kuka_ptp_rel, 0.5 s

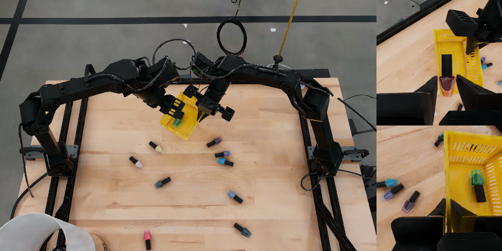R joints -31 123 101 -58 -35 -90, 152 -28 112, -42 41 -81, 50 85 17, 2. L joints 23 102 96 -63 -3 -32, 156 84 202, 17 -32 -93, -58 -79 16, 26. Camera -294 1 1034, 41 1 -91, 0 -100 -1

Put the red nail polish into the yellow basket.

R: GRIP(0.0)
L: PTP_REL {A1 -2.80, A2 3.95, A3 2.10, A4 1.75, A5 -1.01, A6 -2.60}
L: GRIP(0.3)
